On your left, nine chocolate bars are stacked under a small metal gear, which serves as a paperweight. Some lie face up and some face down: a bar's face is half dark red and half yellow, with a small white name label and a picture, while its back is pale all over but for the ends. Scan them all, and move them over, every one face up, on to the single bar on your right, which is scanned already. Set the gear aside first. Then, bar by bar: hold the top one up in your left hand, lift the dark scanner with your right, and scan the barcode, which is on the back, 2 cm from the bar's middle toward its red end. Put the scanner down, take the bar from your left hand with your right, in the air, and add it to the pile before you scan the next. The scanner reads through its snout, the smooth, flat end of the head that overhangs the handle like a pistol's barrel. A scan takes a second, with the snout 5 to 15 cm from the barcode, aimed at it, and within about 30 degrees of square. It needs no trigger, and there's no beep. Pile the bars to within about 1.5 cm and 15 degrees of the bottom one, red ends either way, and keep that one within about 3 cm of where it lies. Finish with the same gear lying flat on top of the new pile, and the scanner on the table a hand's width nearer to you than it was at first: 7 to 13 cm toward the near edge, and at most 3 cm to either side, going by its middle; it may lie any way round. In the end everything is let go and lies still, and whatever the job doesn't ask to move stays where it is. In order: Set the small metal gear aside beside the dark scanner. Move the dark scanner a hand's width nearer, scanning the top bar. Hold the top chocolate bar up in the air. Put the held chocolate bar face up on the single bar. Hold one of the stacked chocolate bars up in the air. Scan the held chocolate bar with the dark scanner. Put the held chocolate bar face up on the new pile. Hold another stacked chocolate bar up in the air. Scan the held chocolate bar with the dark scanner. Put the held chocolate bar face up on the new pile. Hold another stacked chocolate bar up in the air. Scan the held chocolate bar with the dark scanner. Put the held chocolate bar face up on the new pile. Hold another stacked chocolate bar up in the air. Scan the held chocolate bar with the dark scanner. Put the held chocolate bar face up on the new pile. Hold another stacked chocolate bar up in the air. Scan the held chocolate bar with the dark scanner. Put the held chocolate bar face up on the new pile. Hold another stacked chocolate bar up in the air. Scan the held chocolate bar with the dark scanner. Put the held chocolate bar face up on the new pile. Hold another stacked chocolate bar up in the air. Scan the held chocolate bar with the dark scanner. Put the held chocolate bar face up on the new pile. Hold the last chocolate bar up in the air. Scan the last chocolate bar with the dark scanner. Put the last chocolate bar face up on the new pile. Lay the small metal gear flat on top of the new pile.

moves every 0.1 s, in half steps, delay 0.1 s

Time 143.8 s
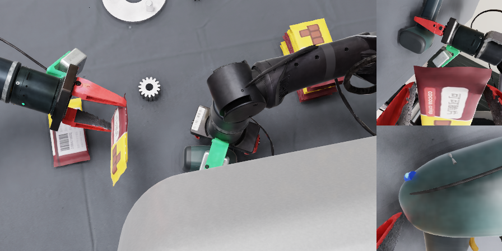C574 R516688297499600496404501529085 L473653297591537482540413528066

hold
hold
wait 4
R500500502500500500460
R500500502500500498460
R500500500500500500460
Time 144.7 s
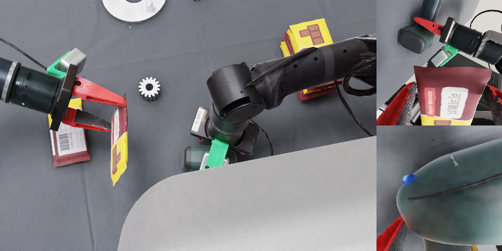C574 R516688297500600496404501529062 L473653297591537482540413528066

R500500500500500500460
R502500500500500500460
R500500500500500500460
R500500500500500500460
R500492500
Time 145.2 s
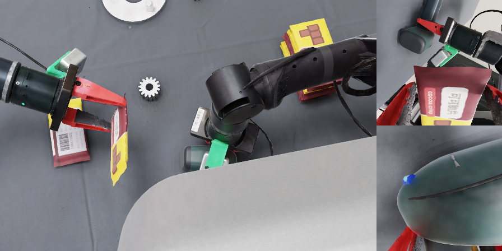C574 R516688297500600496404501529045 L473653297591537482540413528066

R500484502
R493454513501500516490
R487426524503498531490
R490422545507498542490
R495436554508500547490
R503462542506502530490
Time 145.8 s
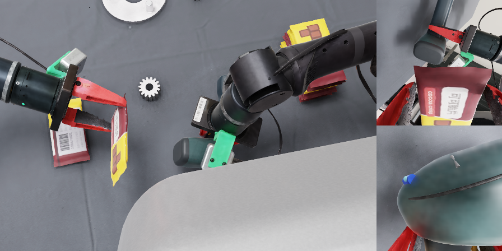C574 R512677299477597495406479526045 L473653297591537482540413528066

R511482527504504511490
R501490513
R495490503
R495490503
R495490503
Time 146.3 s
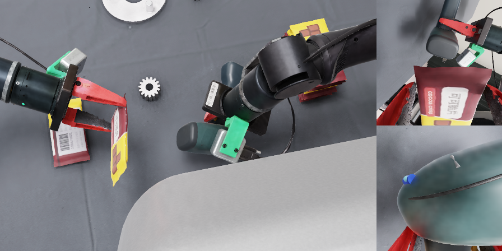C574 R514675303469595497408471528045 L473653297591537482540413528066

R497494503
hold
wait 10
R503506495500500492490
R506514489499502484490
R513544478498502463490
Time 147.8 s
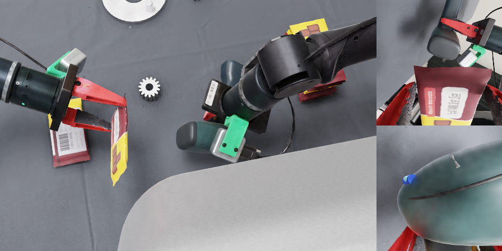C574 R514674303471596498408473527045 L473653297591537482540413528066

R516570465495502448490
R504570460492500461490
R492560459492498480490
R497538477496498491490
R500520490
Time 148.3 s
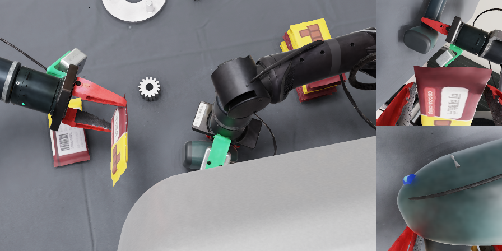C574 R517686298498600496404499529045 L473653297591537482540413528066

R503508495
R503506497
R503506497
R503506497
R503504497
R503502497
hold
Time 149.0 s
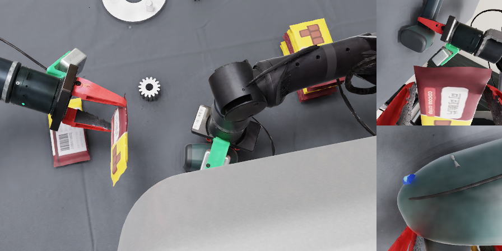C574 R517688298499600496404500529045 L473653297591537482540413528066

hold
R500500500500500498540
R500500500500500500540
R500474500500500500537 L499506504499502506490
R502450500500500500517 L500514510497502512490
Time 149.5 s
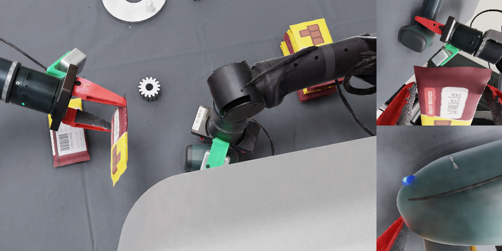C574 R517688297500600496404501529077 L473653297591537482541413529066

R501414506502494502500 L505542534492500539490
R502394509503490503500 L513564552487500561490
R495390515510462508500 L532564568488498577490
R488394516515434516500 L546560573483494586490
R456414523517416514500 L561538570485490587490
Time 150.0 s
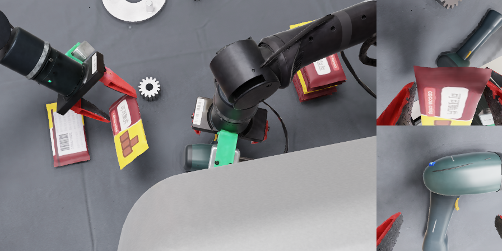C574 R516668296497600497400497508086 L472668307564574479574448543066

R427432534520408510500 L574522563488486585490
R409474534519428506500 L573504548492488568490
R406506527516446501500 L570496535495492550490
R436540511506470499500 L545494520498496526490
R466562497500490500500 L524494511500500510490
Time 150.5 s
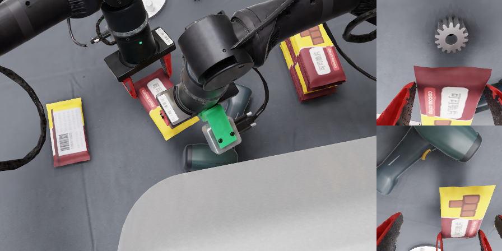C574 R499659305490599507416495446086 L484673319515596475583502556066

R487558493 L505496505
R497546495 L499498504
R501526496 L499498504
R500512498 L499498504
R502506498 L499498504
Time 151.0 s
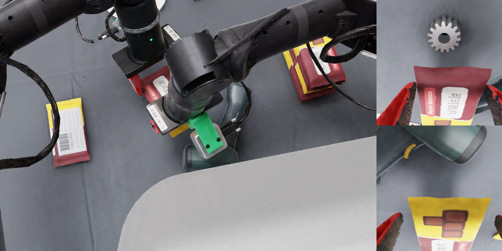C574 R496668304489599506418495444086 L486673319513596474582504557066

hold
hold
hold
hold
R502502500500500500460
R502500500500500500460
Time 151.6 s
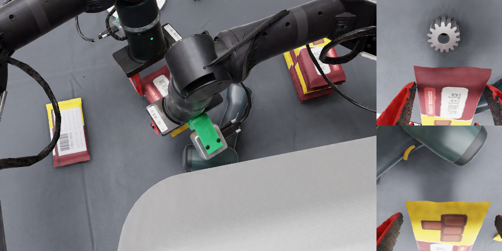C574 R496669304490599506418495444080 L486672320512596474582505557066

R500500500500500500460
R498500500500500500460
R498500500500500500460
R500500500500500500460
hold
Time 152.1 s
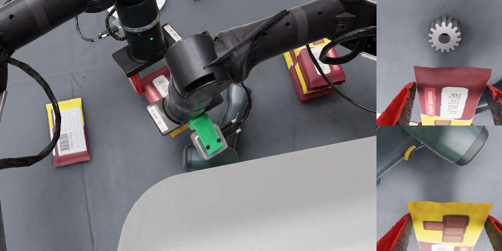C574 R496669304490599506418495444065 L485672319512596474582505557066

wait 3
L500498500502500500527
L500498500500500500527
L493476505500500500523
L488456510500500500505
R510498502 L457460509507506497500
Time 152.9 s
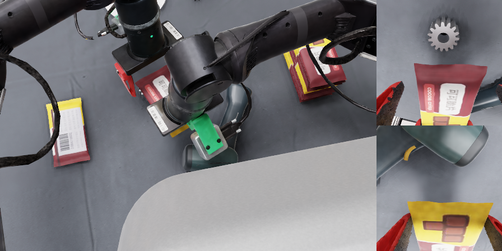C574 R496669304490599506418495444065 L485670320512596475582505557092

R520498504498502498490 L426478502513512497500
R560492517499506494490 L380510489515518497500
R598486527502508492490 L351534478515524497500
R635476545504514493490 L346552463508528500500
R653470557506518493490 L352560454505532505500
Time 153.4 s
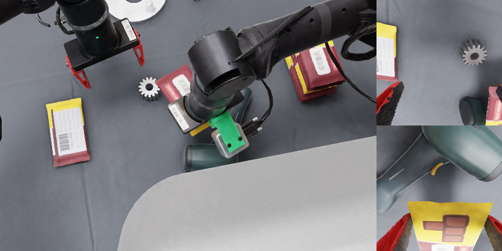C574 R508668305493600505416497445065 L464668320511598484592497540092

R660464567510522494490 L385558455501532506500
R657460568509526496490 L411552456497528505500
R651454569510528500490 L449534471495516503500
R647450570514528503490 L476518480496506501500
R627452564513526507490 L492508490
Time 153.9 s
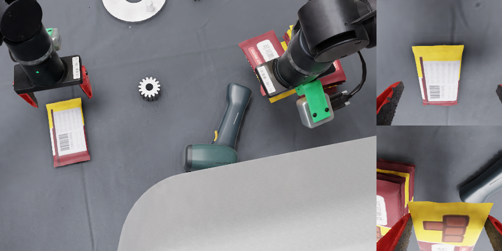C574 R542660319498599512408503460065 L442679312504598483598499518092

R609456556513526507490 L497504493
R570470537509518504490 L497504495
R539480521505510503490 L495504495
R510490508 L495504495
R503492505 L495504495
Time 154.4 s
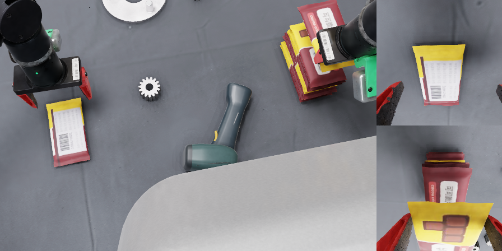C574 R560654328497598519403502474065 L442679312504598483598499517092

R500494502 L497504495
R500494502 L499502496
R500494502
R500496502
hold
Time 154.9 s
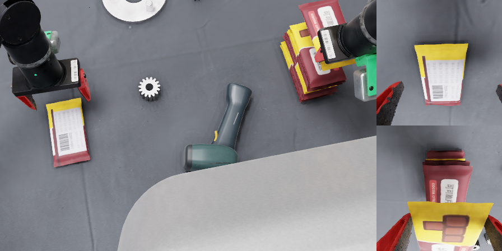C574 R560653328496598519403501474065 L441679311504598482598499517092

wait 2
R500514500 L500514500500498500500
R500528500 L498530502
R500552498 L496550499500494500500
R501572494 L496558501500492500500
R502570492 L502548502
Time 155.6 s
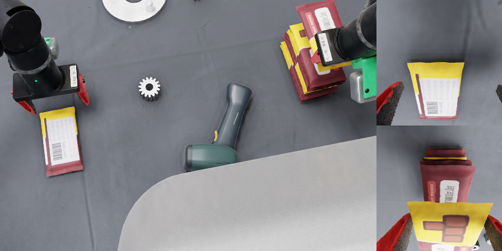C574 R560658329495598521404501474065 L439686311503598482598500520092

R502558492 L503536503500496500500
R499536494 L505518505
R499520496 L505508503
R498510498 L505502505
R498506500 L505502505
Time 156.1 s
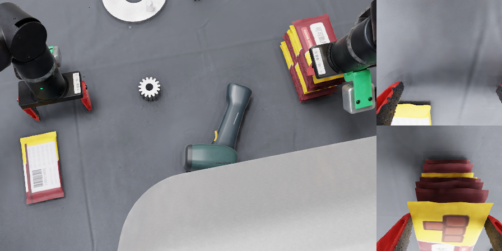C574 R561667328496598520403501474066 L439692310503598482598501521092

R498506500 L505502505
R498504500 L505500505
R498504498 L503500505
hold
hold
